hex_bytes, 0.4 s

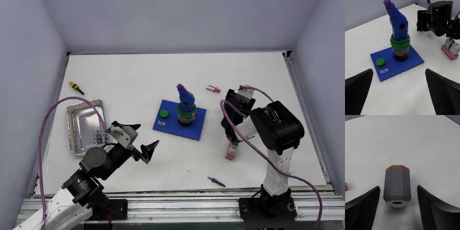R 306 918 604, 47 17 87, 88 0 -48, 61. L -82 747 353, 67 -1 75, 75 -1 -67, 86. Camera 969, 0 87 50, 100 -1 0

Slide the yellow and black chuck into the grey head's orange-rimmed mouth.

800800800800800800FFF800800800800800800009
